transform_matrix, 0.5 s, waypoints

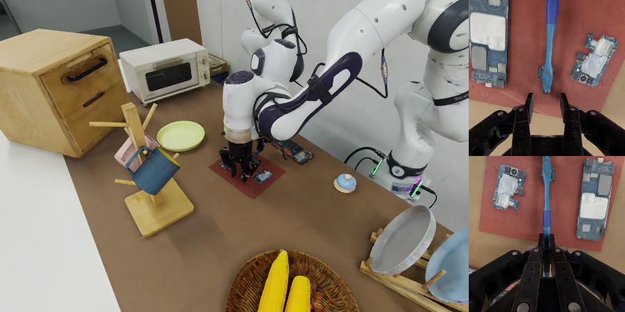R 403 59 49, 30 10 -95, 33 -94 0, 9. L 532 105 21, 0 0 -100, -39 92 0, 40. Camera 898 574 638, -44 -60 -67, -80 59 0
right matrix: 0.894 0.332 0.302 0.403 0.316 -0.943 0.102 0.059 0.318 0.005 -0.948 0.049; gripper: 0.009
left matrix: -0.922 -0.388 -0.001 0.532 -0.388 0.922 0.002 0.105 0.001 0.002 -1.000 0.021; gripper: 0.040

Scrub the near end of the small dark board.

right matrix: 0.894 0.332 0.302 0.404 0.316 -0.943 0.101 0.059 0.318 0.005 -0.948 0.050; gripper: 0.000
left matrix: -0.922 -0.388 -0.003 0.531 -0.388 0.922 0.002 0.105 0.002 0.003 -1.000 0.007; gripper: 0.030
